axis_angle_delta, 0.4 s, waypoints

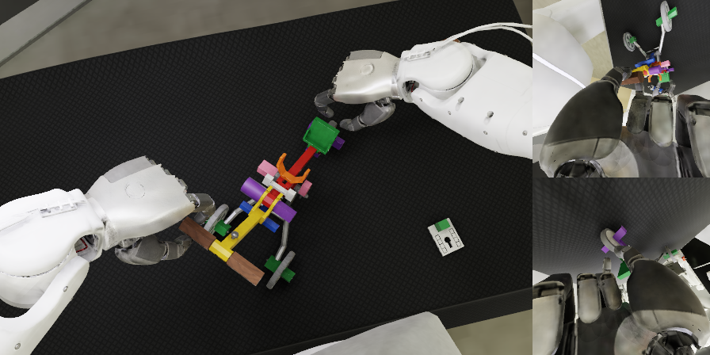R 536 -141 82, -7 24 -97, -77 -63 -10, 17, tips -41 -84 194, -38 -108 194, -20 -77 100, 0 -78 94, 18 -84 82. L 363 129 277, -14 -25 -96, 72 -69 7, 16, tips -41 84 191, -41 109 192, -22 77 101, -3 78 96, 16 84 85. Camera 239 62 940, 25 -6 -97, -24 -97 0

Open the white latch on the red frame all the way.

right position: -2.2 3.1 14.1; rotation: 0.60 0.79 -0.14 6.4; gripper: 1.9; ring: 0.0 0.0 0.0; little: 0.0 0.0 0.0
left position: 0.0 0.0 0.0; rotation: -0.77 0.34 0.54 0.1; gripper: 0.0; thumb: 0.0 0.0 0.0; ring: 0.0 0.0 0.0
